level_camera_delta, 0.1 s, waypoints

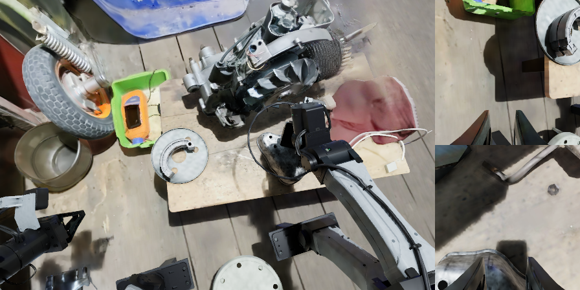R 229 649 225, 14 83 54, 97 -1 -24, 33. L -336 576 -12, 27 83 49, 91 -38 14, 20. Camera 750, 0 96 27, 100 0 0

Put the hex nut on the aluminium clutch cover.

R531492506504512498499 L500500501500500500499
